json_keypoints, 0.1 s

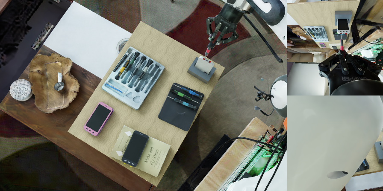R 464 -325 494, -10 71 -70, -99 -13 1, 11. Camera 331 192 1643, 16 -17 -97, -74 -68 0
{"arm": {"points": [476.2, -409.7, 577.5, 479.4, -322.6, 493.6, 448.8, -326.8, 493.8]}}

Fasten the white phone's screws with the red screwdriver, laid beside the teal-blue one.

{"arm": {"points": [476.0, -409.7, 574.0, 473.8, -323.3, 490.1, 454.0, -326.0, 490.2]}}
